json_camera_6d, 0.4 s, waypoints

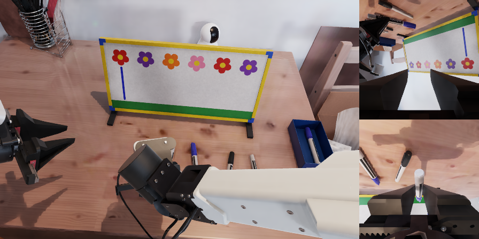R -57 123 570, -24 1 97, -97 12 -23, 12. L -211 30 458, 69 -11 71, -61 -62 50, 34. Camera 586, 3 -65 -76
{"right": {"position": [-0.057, 0.123, 0.570], "rotation": [0.115, 0.993, 0.022, -0.965, 0.117, -0.234], "gripper": 0.012}, "left": {"position": [-0.211, 0.030, 0.458], "rotation": [-0.385, 0.777, 0.497, -0.610, -0.619, 0.495], "gripper": 0.034}}

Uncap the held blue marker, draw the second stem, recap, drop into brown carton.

{"right": {"position": [-0.030, 0.105, 0.546], "rotation": [0.272, 0.953, 0.134, -0.835, 0.303, -0.459], "gripper": 0.000}, "left": {"position": [-0.169, 0.031, 0.461], "rotation": [-0.492, 0.724, 0.484, -0.429, -0.685, 0.589], "gripper": 0.034}}
